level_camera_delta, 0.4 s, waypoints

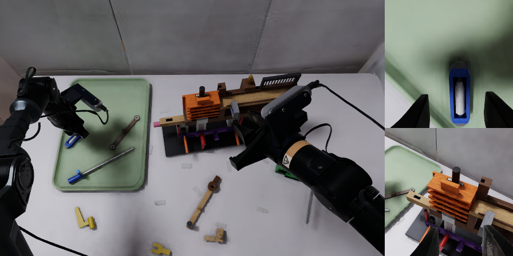R 103 541 258, -48 52 71, 82 -3 58, 33. L -345 807 368, -3 100 4, 79 5 -61, 42. Camera 864, 0 91 41, 100 0 0

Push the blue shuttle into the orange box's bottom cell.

R500500500500500500501 L498540492497498498501
